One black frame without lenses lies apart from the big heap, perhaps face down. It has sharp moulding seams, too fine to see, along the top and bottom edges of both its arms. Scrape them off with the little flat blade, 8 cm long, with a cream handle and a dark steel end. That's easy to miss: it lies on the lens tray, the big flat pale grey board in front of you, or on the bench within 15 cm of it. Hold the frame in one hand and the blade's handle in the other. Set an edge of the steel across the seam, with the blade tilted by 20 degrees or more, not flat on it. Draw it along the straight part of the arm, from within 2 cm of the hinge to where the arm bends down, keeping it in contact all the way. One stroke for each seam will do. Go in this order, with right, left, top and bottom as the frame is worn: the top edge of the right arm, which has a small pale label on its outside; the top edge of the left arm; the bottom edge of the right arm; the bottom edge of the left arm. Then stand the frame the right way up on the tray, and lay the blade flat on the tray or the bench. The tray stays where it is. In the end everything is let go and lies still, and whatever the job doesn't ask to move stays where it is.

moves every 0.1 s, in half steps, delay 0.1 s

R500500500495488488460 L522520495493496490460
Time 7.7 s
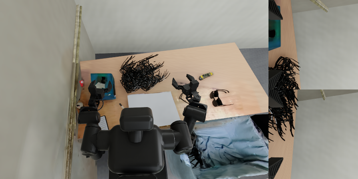C562 R577736407472525593596501529108e572764283 L430743403508529595600500492108e427770275

R500500500491476479460 L545538489489492481460
R504498502493484482460 L540526492491496486460
R506500504493484482460 L540528492489498487460e520500495
R500502502491476479474 L547536489487494481460e510500493
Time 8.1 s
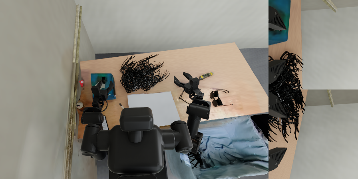C562 R576736407465533587591492540068e584760285 L437749401507535594599490496067e434770274

R504502502490472473484 L555544489483494477468
R502502502490472473493 L555548489481496479481
R504508504488470473500 L554542493479496481493
R504512504488470475500 L556538495477498481500
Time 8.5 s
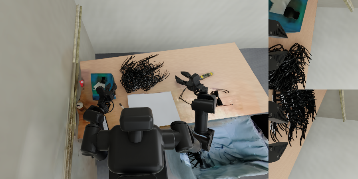C562 R576736407455546577579480558047e599751287 L448757399510545589597475502031e436770274

R508514506490470475500 L556532499477500483500
R508518506490470475500 L556532499475502485500
R510522507490468475500 L558528499475502485500e493498549
R512526507491468477500 L556524501473502488500e493498549
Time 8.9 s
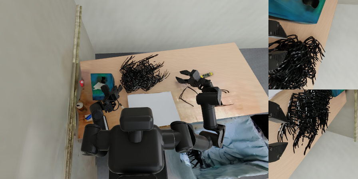C562 R577739408449559563560472575047e611739291 L459764397516558580593464508031e436770281

R517532509493470476500 L556524499471504490500
R517536509493468476500 L554520501473504490500
R519542509495468476500e526444529 L552516501473504492500e493492552
R521544513495468476500 L550516497472504494500e397480560
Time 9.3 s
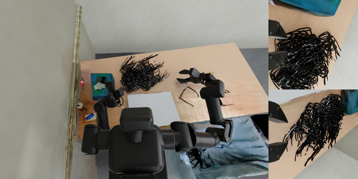C562 R580745409447570547535467588047e618728295 L470768396522572566590459514031e434769292

R523552511495468478500 L548516493470504498500
R525554513497466478500 L541522488468506504500
R527558510499466478500 L537520484470504506500
R529558512501468478500 L529518482472502508500
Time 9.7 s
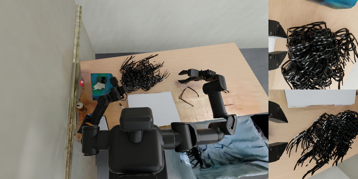C562 R584756411449580533507466594047e620721303 L479772394526584548589460522031e409759307

R529558510501468480500 L523518475472500508500
R527560508501466482500 L510518473473496512500
R528556506503468480500 L500518464475492514500e460398572
R528552504503468480500 L490518461479490515500
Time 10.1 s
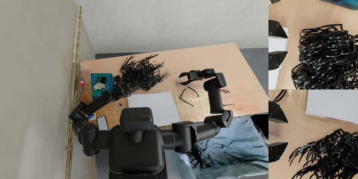C562 R590768412455587522478466592047e616722313 L483775388521593530590470532031e397741323

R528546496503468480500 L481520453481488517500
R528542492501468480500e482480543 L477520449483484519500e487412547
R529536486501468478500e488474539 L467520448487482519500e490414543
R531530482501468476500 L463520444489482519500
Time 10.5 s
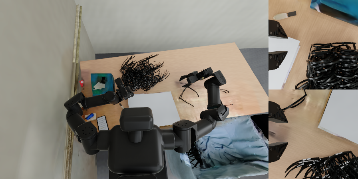C562 R595778410465593513452470583047e611721321 L479780379508598518588485546031e393725333

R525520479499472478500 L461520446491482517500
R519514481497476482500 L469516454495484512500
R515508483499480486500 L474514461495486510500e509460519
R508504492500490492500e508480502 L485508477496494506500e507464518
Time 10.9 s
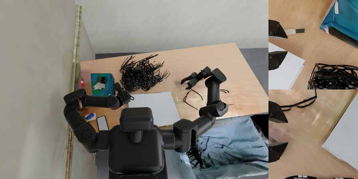C562 R600783406477597507434479572047e610718326 L473783369496599512582496558031e394715338

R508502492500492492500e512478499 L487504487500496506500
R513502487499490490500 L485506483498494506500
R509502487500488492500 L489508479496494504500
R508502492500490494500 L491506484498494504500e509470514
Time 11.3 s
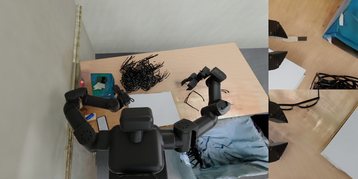C562 R602783404482598505428483567047e611715326 L470785365492599510579500561031e395711340

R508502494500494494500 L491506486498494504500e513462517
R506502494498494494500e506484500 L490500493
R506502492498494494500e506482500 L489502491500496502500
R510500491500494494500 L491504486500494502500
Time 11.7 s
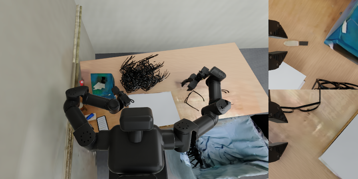C562 R603784402485599504424486563047e611714326 L468786363490599509577502564031e397707342

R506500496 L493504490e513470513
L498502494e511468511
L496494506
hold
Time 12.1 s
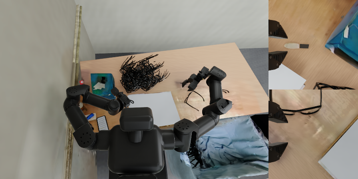C562 R604784402487599504422488562047e612713326 L467786361489599508575503566031e398703343

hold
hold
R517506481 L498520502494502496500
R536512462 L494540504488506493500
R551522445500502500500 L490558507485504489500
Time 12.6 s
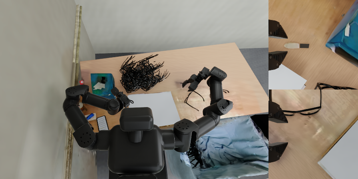C562 R606784400487599504422487561047e613712324 L467789361491599506577504564031e396704342

R547526447500504500500 L492560508487502489500
R539524454 L492552504490502493500
R518530473 L496536504494502496500
R503536490 L500524502
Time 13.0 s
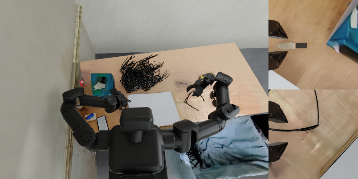C562 R614789391487599505423487563047e618711317 L466799363497600498579504562031e391709338

R496536496 L500518500
R496528498 L502516498e500522494
R498516498 L500510500e498520492
R498514498 L500508498
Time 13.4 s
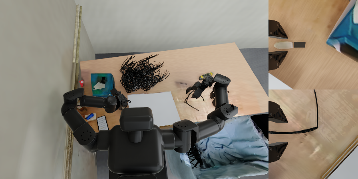C562 R614794390487599505423487563047e617713317 L466802363497600497579504561031e391711337

R498516498 L500504502
R496518498 L500506500
R496516500 L500506500
R496516500 L502506500
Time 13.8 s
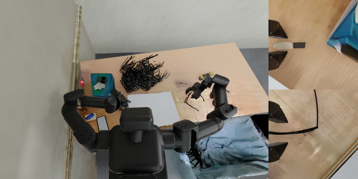C562 R613797391487599505423487563047e617714318 L466803363497600497579504562030e391712337

R496514500 L502508500
R498508498 L500508500
R498504498 L500508498
L498508498
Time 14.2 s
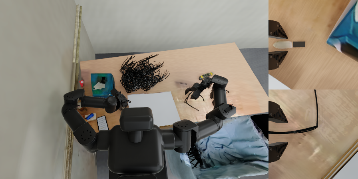C562 R613799391487599505423487563047e616715318 L466803363497600498579504561030e391713337

L498508498
L498508496
L498508496
L500508498
L498508496
L498508496
L498508496
L498508496
L498508496
L498508496
L500504498
L500500498
R500500500500500500460 L500500498498498500470
R500500500500500500460 L500500498498498500470
R500500500500500500462 L500502498500500500479
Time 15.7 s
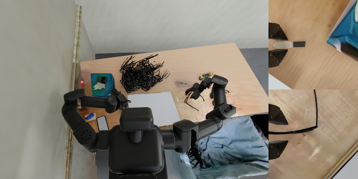C562 R613799390487599504423487563029e616715318 L466803363498600497579503562021e391713337

R500500500500500500482 L498502498500500500482
R502500500500500500494 L498502498500500500482
R502500500500500500494 L498502498500500500482
R502500500500500500494
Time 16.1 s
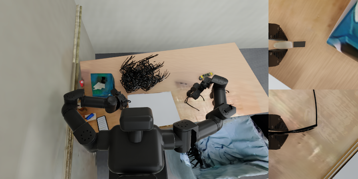C562 R613799390487599504423487563007e616715318 L466803363498600498579503562020e391713337

R500484500 L500496498
R500468500 L500488498
R488460497496516504495 L500472500502500504490
R473460492490530509495 L500456504506500504490
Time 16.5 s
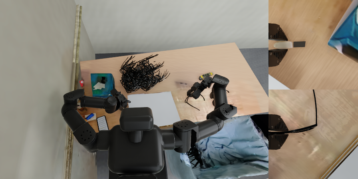C562 R612795391486599504425486565007e618713316 L465802362497600497578505562020e391712337

R467468482488534509495 L506442506510502503490
R467470482488534509495 L506436504512502505490
R467470480488534509495 L518438505514508501490
R467470482488536509495 L528446502514512499490
